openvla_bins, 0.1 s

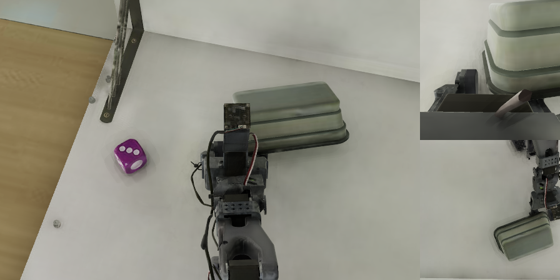R 35 19 940, 0 -34 94, 100 0 0, 29. Camera 852, -1 -48 -88

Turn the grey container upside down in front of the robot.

128 134 127 109 129 127 78
